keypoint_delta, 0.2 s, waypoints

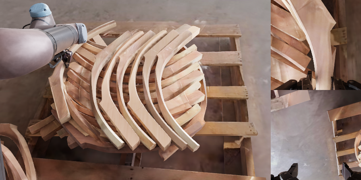R 488 436 190, 19 88 43, -93 2 37, 87. L -410 873 827, 0 100 0, -98 0 22, 35. Camera 1077, -5 80 60, 100 7 0

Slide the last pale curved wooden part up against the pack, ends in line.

L506495492534501491466500507
